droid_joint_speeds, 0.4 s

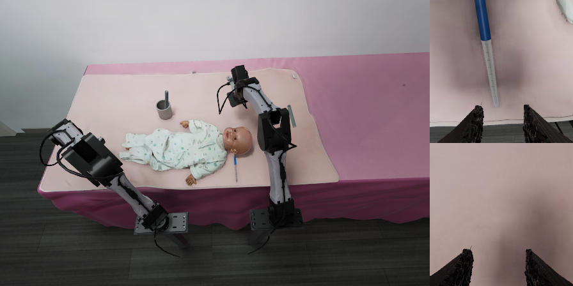R joints 14 133 117 -45 4 -7, 554 -110 88, 48 4 -88, 30 -95 12, 42. L joints 49 116 91 -72 0 45, 231 496 64, -8 -9 -99, 6 -99 9, 33. Camera -186 21 941, 51 -2 -86, -4 -100 0

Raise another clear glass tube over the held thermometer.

[-0.57, 0.12, 0.31, -0.56, -0.16, -0.26, 0.55, -0.11, 0.16, 0.33, -0.31, -0.13, -0.10, 0.64]
